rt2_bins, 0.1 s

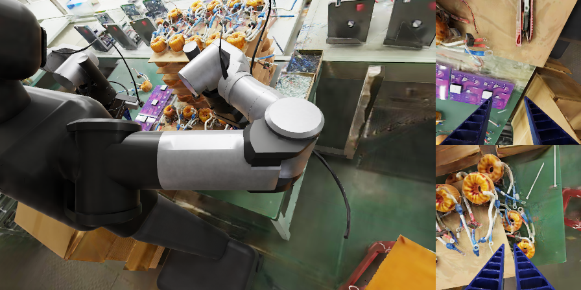R 290 -236 155, 12 1 -99, -21 -98 -4, 16. L 202 204 184, -9 4 -100, -93 -35 7, 51. Camera -40 -526 746, 36 47 -81, 39 -86 -33

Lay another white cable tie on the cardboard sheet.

0 144 122 116 130 125 115 215 128 128 128 128 128 128 128
